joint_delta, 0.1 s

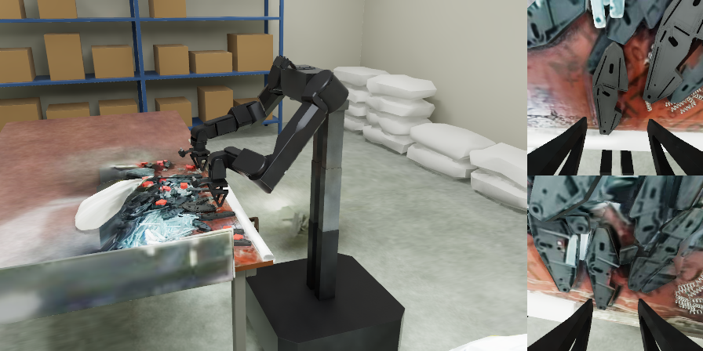R joints -12 51 24 -87 -52 1 81, 464 -412 65, 0 0 -100, 24 -97 0, 44. L joints 44 -10 -82 89 52 75 -82, 479 12 63, 0 0 -100, -3 -100 0, 61. Torso joints 60. Base. Camera 855 1686 796, -30 -89 -34, -95 32 0

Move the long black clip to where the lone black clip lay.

R500497503500505502493501 L499500503493500488512501
